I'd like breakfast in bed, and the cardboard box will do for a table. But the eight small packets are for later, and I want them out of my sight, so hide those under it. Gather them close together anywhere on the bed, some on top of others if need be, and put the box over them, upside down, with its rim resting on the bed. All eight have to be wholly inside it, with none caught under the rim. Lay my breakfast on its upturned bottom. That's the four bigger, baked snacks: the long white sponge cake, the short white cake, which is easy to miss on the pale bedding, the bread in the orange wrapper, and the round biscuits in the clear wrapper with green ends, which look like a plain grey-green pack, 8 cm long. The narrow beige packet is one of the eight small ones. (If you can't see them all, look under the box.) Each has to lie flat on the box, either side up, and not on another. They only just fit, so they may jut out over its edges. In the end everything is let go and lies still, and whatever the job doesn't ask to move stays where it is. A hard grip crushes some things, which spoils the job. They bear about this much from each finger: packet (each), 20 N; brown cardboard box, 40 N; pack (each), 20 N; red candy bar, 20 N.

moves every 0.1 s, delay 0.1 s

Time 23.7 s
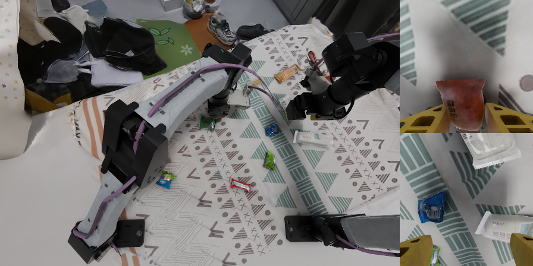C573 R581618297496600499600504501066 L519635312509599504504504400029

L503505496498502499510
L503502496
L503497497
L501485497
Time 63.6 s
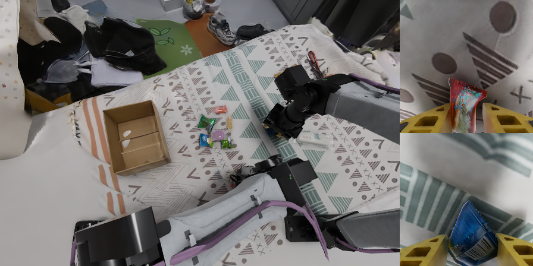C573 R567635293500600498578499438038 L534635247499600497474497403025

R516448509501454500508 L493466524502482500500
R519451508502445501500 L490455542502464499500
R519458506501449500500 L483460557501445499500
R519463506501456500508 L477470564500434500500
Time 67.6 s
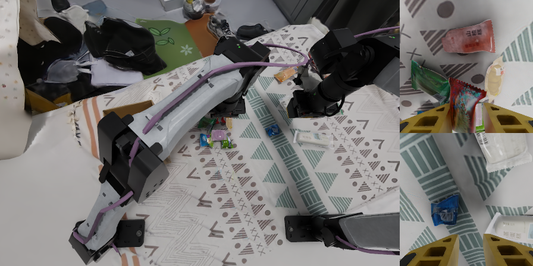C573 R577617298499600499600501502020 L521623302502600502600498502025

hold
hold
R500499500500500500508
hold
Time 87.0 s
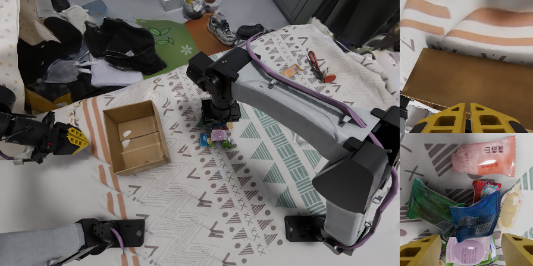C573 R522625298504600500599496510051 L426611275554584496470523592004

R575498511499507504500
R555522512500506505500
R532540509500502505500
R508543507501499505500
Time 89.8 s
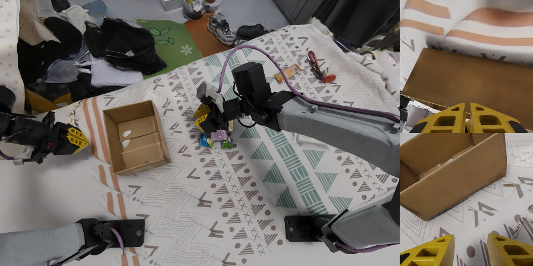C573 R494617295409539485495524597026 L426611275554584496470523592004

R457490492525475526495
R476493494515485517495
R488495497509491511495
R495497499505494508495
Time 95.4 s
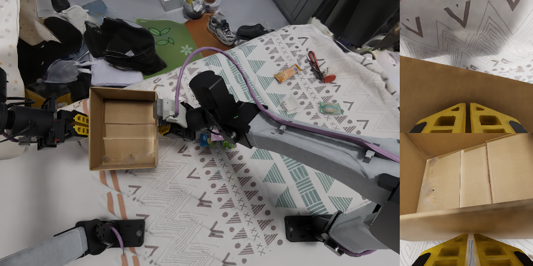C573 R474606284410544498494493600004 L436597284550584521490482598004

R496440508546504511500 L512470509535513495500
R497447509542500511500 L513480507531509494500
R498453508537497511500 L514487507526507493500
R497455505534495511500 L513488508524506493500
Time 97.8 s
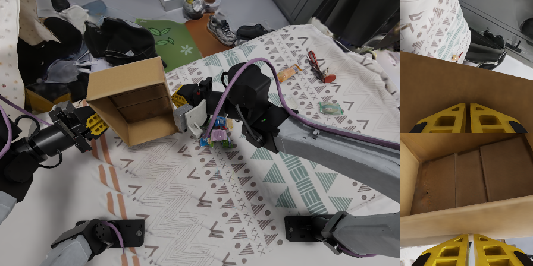C573 R485594303407523527492412546004 L448592292572526565490412547004

R495490486512483507500 L507491504515508498500
R495491486511483506500 L507492504515508499500
R495493486511484506500 L507493504514507500500
R495493485511484506500 L506493504514506501500
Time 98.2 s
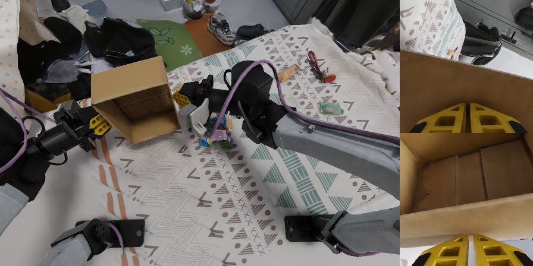C573 R486594305405520524491409540004 L449593293575519564488410541004

R494494485511485506500 L505494503514505502500
R494496483510485506500 L504495502514505502500
R494497483510486505500 L504496502513504503500
R494497481509486505500 L504496502512504503500
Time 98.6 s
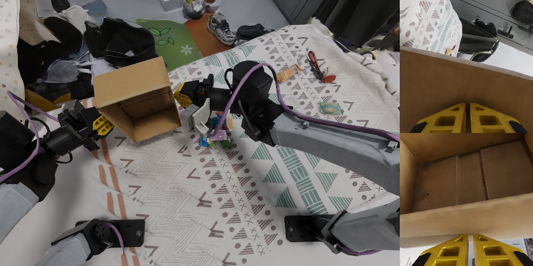C573 R486595306404517523491406534004 L450595293575515564489407536004

R494496480507487505500 L503494502511504503500
R494495480506487504500 L503493502509504503500
R495496480504487504500 L503493502508504502500
R495496481504487503500 L502493501507503502500
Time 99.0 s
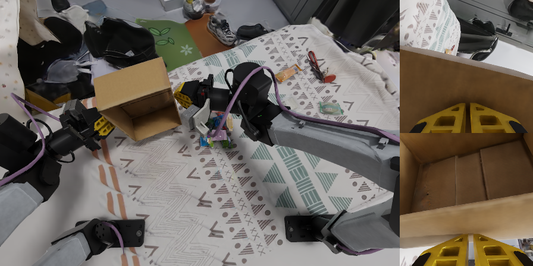C573 R486595306404516523492405531004 L450595293576514564489406533004

R496496483503487503500 L501494502507503502500
R498498485503488503500 L500495503506503502500
R497498485502489502500 L500495503506503502500
R497498485502490502500 L500494503506502502500
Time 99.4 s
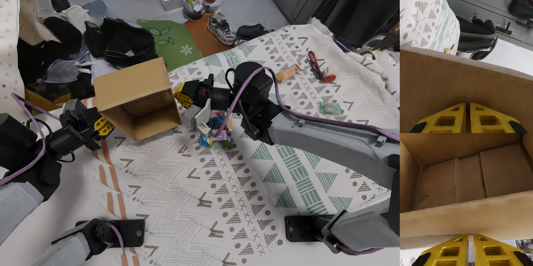C573 R486595306403514521492405529004 L450595293576513563489406533004

R497497486502490502500 L499493503507502503500
R497497486502490502500 L499493503507502503500
R497497486502491502500 L499493503507502503500
R496497486501491502500 L499493503507501503500
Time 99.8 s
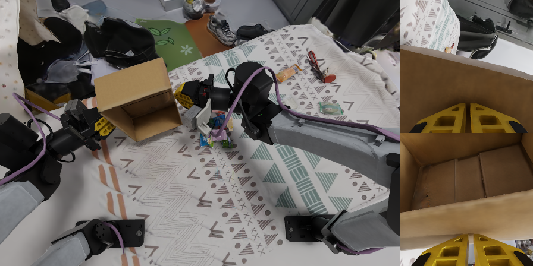C573 R486595306403514520492404528004 L450595293577513563490406532004

R496497486501491502500 L499493503506501502500
R496499487500492501500 L499494503505501502500
R496500487500493501500 L499496502503500501500
R496501487500493501500 L499496502
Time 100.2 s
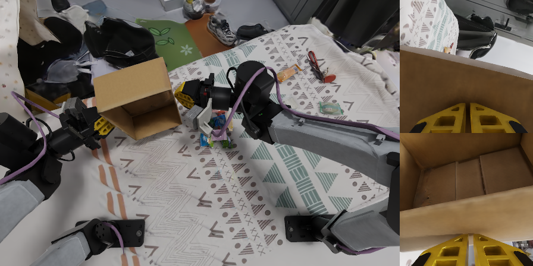C573 R486594306403513519493404527004 L450594293577512562491405529004

R496501487499493500500 L499496502
R496501487499493500500 L499497502
R496502487499493500500 L499497502
R496502487499493500500 L499497502
R496502487499493500500 L499497502
R496502487499493500500 L499497502
R496502487499493500500 L499497502
R496502487499493500500 L499497501
R496502487499493500500 L499497502
R496501487499493500500 L499497502
R496501487499493500500 L499497502
R495508487499494500500 L500504501
R495515486499494500500 L500511501
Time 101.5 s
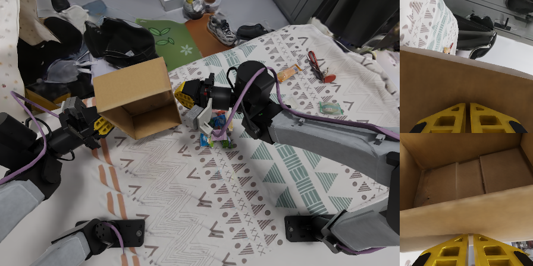C573 R486594306402512518493404526004 L450594293577511562491404528004

R495522486499494500500 L500519501
R495527486498494500500 L501524499
R495527486499494500500 L501524499
R495524486500494501500 L501521500
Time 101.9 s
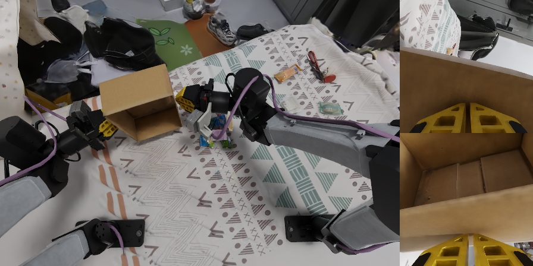C573 R486603305402513518492404527004 L450602293577512562491405530004

R495522487500494501500 L500520500503500501500
R495521487500494501500 L500519500503500502500
R495520487500494501500 L500518500503500502500
R495518487500494501500 L501517500503500502500
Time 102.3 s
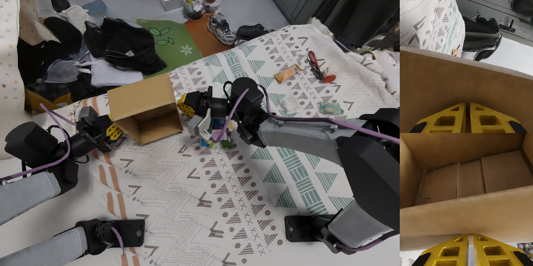C573 R486609305402513518492404527004 L450609293577512562491405530004

R495515486500494501500 L501513500503500501500
R495513486499494500500 L501512499
R496512487498494499500 L499510500
R497512489497494499500 L497510501497497500500
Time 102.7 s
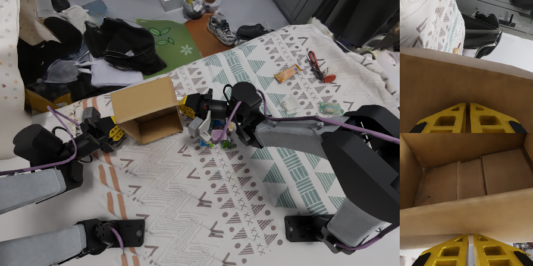C573 R486611306402510518494403525004 L451610293579509561493403524004

R502509491497494498500 L493508501496497500500
R507506493497494498500 L489507501496497500500
R512497494496494498500 L483503499496496500500
R517488498496496498500 L477498499496496500500
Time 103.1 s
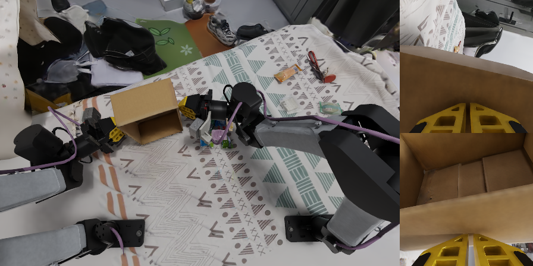C573 R486611304401510513494403524004 L450611293580509559492404526004

R519487504485498497500 L480496500492494499500
R520485512475500496500 L483497502487493497500
R520490517457500494500 L489503501477491494500
R520495523443500492500 L489506501469490491500
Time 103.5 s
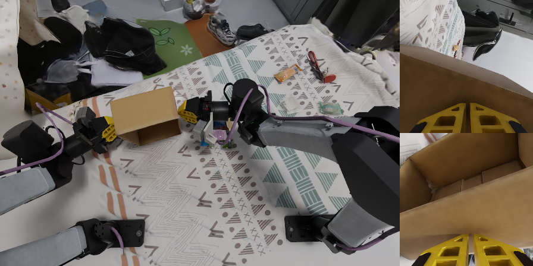C573 R487608300401513501489409539004 L448608292581511558489406532004

R519501521431499490500 L488507502463488491500
R517507516424498488500 L488509502458487491500
R516517512419497485500 L489512499453487491500
R516527509415496481500 L490514497449488490500
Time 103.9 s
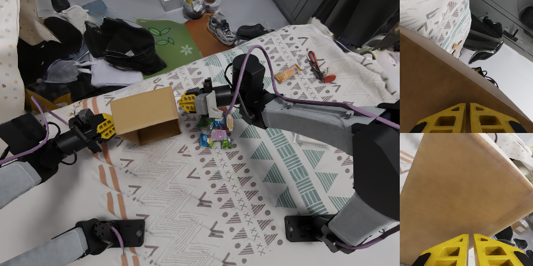C573 R487604304402514485479445581004 L446606294579520557478421558004

R517529508417496479500 L491514494446489490500
R517525508420497479500 L492515492443491490500
R517519508432498481500 L495520488437493490500
R517516508443499483500 L497522485434495491500
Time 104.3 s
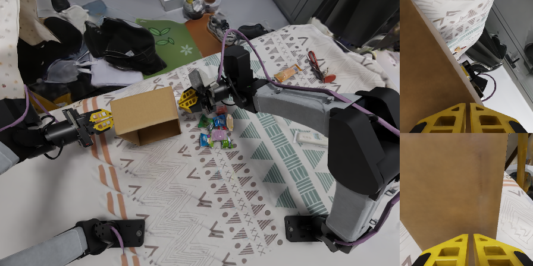C573 R487610304407513466468513594004 L444606296580535550468454583004

R516512509461501487500 L500521481433498492500
R516508510475503491500 L501518477433500493500
R516506512484504493500 L501515474440502495500
R515505514490505495500 L501512472447502496500
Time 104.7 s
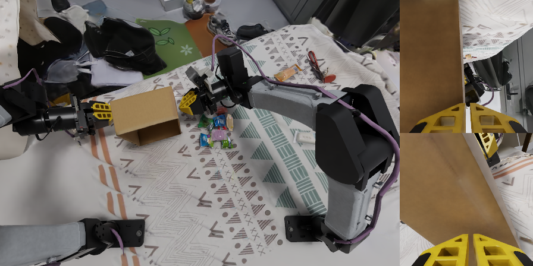C573 R488611302409509459466540585004 L444610299584547527468502595004

R514506515492506495500 L500508471461501498500
R514506516493506495500 L499505473472501500500
R512506514495505496500 L497503477479500501500
R507505509497504497500 L496503481483500502500
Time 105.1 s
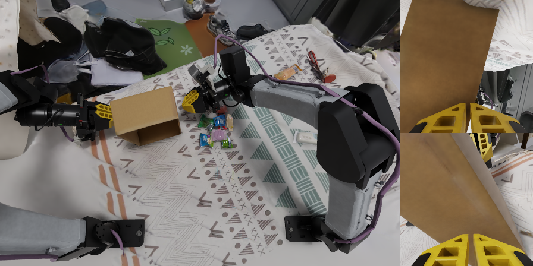C573 R491612305408509462470546583004 L445611295586549515470523593004

R501504503 L496504484485500502500
R498502500 L495505484486500502500
R498502499 L496504486488500502500
R499502499 L497503489491500501500
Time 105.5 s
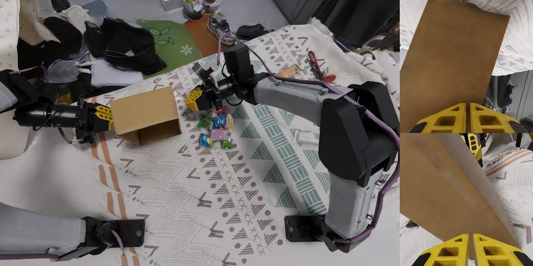C573 R492612306408510463472548583004 L445612293585551511471530591004

L498501492494500501500
L498500496496500500500
L498500499
hold
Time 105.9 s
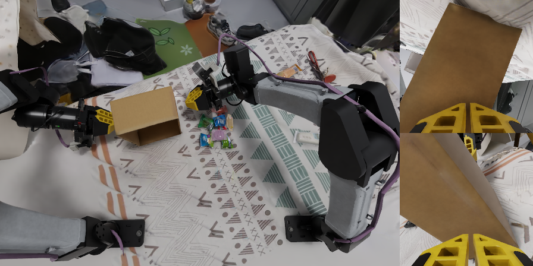C573 R492613307407511464473548583004 L445612291585552507471535589004

hold
hold
hold
hold
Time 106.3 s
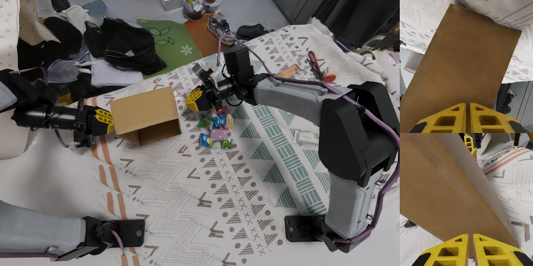C573 R492613307407511464473548583004 L445612291585552507471535589004

R496499498504499502500
R493499496508499505500
R488499493513499508500 L505498499504499503500
R485498491516499510500 L509496498506499506500
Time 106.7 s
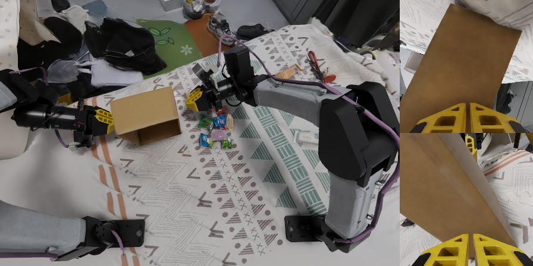C573 R492614306407510464471543586004 L445612291585552507470535589004

R482495491514499509500 L512495497506499506500
R482493493511500506500 L512492499506499506500
R484494495507500504500 L512495502505499504500
R486497496503501502500 L512499502503500503500
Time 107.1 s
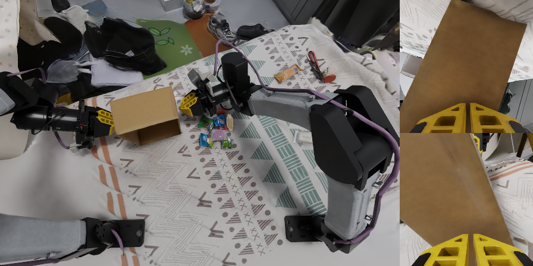C573 R487613303407508464467531589004 L447610290582556511468531589004

R488498495 L510498503503500502500
R490500494 L509496503503500502500
R492501495 L507495502503500501500
R493501496 L507496501503500501500
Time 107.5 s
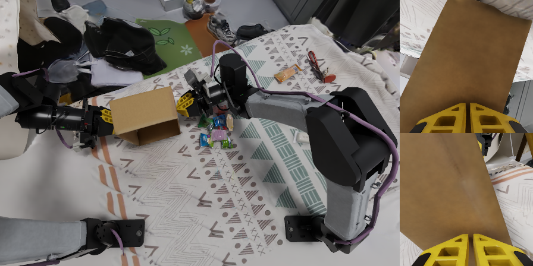C573 R485612302407507465468529590004 L449611291582557511466531589004

R493501495 L507496500503501501500
R493501495 L507496500504501501500
R493501495 L507496500504501501500
R493501494 L507496500504501500500
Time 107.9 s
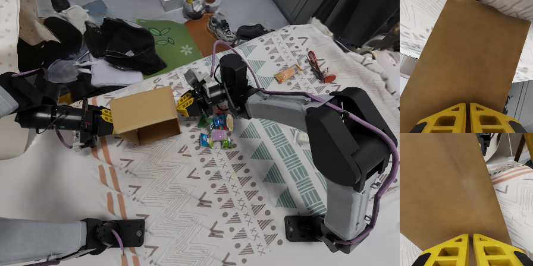C573 R485612302406507466469530590004 L449611291581557511466531589004

R494501495 L506496500503502500500
R494501494 L506496501503501499500
R494500494 L506497501
R495500494 L505497501
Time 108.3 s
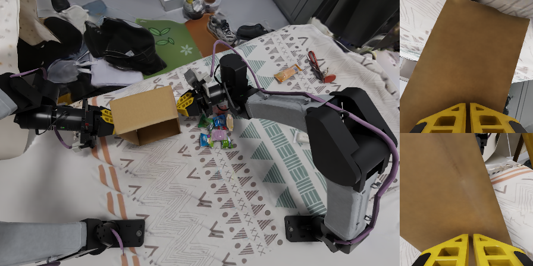C573 R485612303406507466470530591004 L449611290580559512465529589004

R495500494 L505497501
R495500494 L505497502
R495500494 L505497502
R495500494 L505497502
R495500494 L505497501
R495500494 L505497501
R495500494 L505497502
R495500494 L505497502
R493500493 L506497502
R492500491 L508496502
R492493491 L508490502
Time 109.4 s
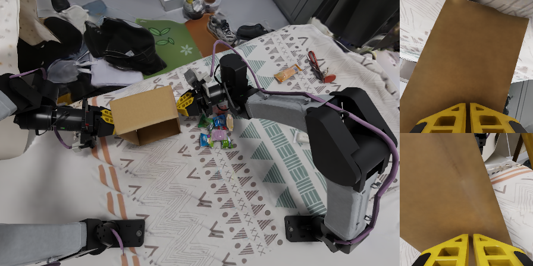C573 R485612303406507467470530591004 L449611291579559512465528589004

R492487491 L508483502501501497500
R492475491 L507471502501501496500
R493462491 L507459502500501496500
R495446490506499502500 L509449503505503497500
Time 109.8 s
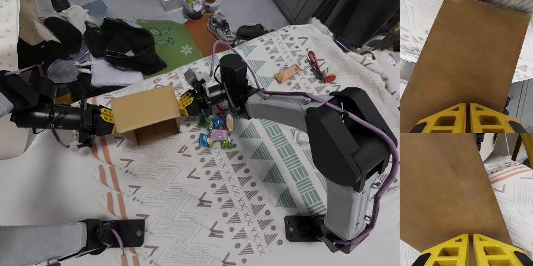C573 R485613303406508467471533590004 L449606291579560513465527590004

R497430489514502505500 L511445501510505498500
R510424489523507508500 L521451502514510499500
R521427487529511510500 L530459503517515500500
R531440487533513509500 L541471506520519500500
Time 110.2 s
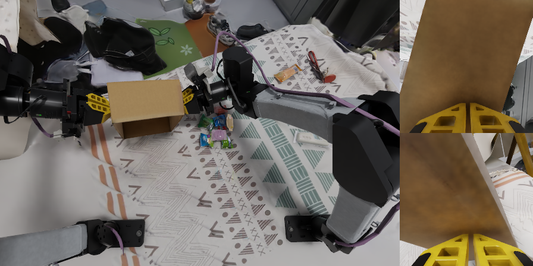C573 R488602300404512475479528594004 L452591293577561516471512595004

R535447491537514510500 L546481508522520500500
R532452494539512509500 L543488509523518499500
R528453496540510509500 L538491510524516498500
R522453498538506509500 L532494510522513497500
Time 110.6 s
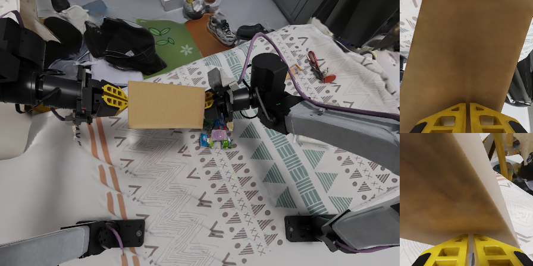C573 R500599298402517494495508600004 L464586295578561514488491599004

R519455498537504509500 L529497508520511496500
R517455498535501509500 L526498508518508495500
R515455497533499508500 L525498507516507495500
R514454497532497508500 L523497506515505495500
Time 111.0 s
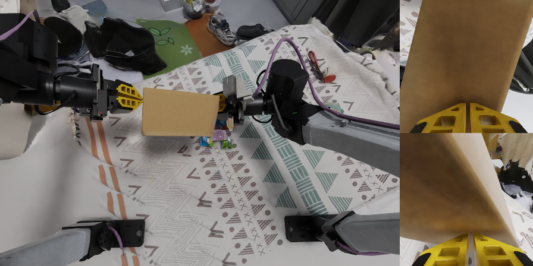C573 R507598298402519504502490599004 L471586296579559519496475597004

R513454497531496508500 L523496506514505495500
R512457495529495508500 L523497505513504496500
R512459493528494507500 L522497505513504496500
R512460492528493507500 L522498505513503496500
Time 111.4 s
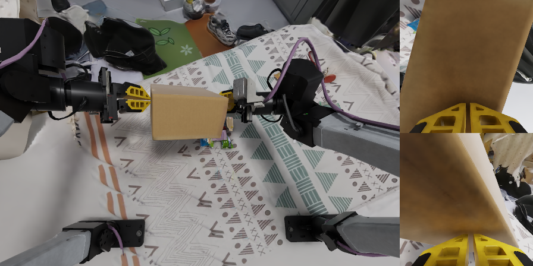C573 R512597299402518509504475597004 L476586296580555524498463593004

R512460491528492507500 L522498505514503497500
R512461490527492507500 L522498506514502498500
R512462488527491507500 L522498507514502498500
R512462487526490507500 L521498508515502498500
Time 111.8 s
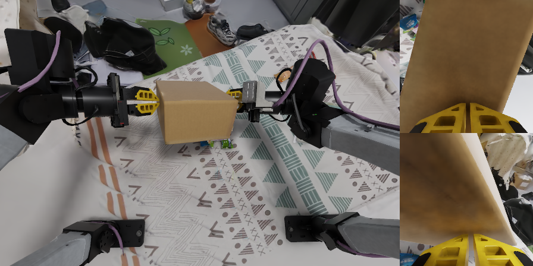C573 R517596301402518513505463593004 L481586295581552529498454589004

R511462486527490506500 L521498509516502498500
R511462485527489506500 L521498509516502498500
R511463484527489506500 L521498509516502499500
R511466483526488506500 L521498509517501499500
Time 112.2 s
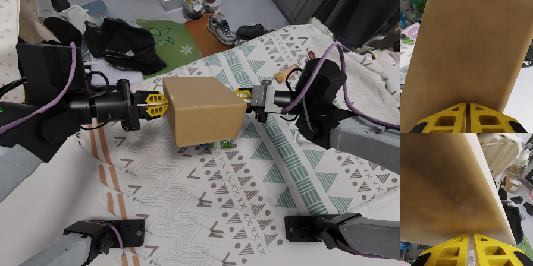C573 R522595302403517516506451587004 L485586295581548533499444583004

R511468482525488506500 L521498509517501499500
R511469481526487506500 L521498510518501499500
R511470481526487505500 L521498511518501498500
R510471481526487505500 L520498511519501498500
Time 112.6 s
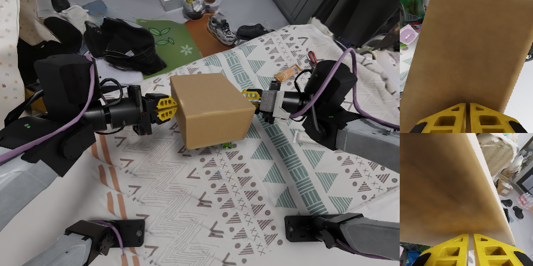C573 R527596303403517518505441580004 L491588294582544537500436577004

R509473480525486505500 L519498511519500498500
R508475479524486505500 L519498511519500498500
R508478479524486505500 L519497511520500498500
R506481478523486505500 L517497512520500498500
